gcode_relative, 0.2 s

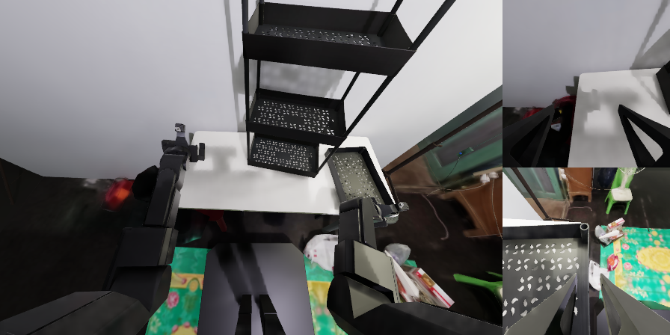R 367 -472 37, 5 -70 -71, -100 -7 0, 34. L 615 278 176, 85 10 -52, 2 -99 -16, 99. Base. Camera 218 26 685, 50 0 -87, 0 -100 0

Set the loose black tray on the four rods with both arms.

T1 G91 G1 X-0.7 Y-0.1 Z-4.9 A0.0 B0.0 C0.0 S32.2
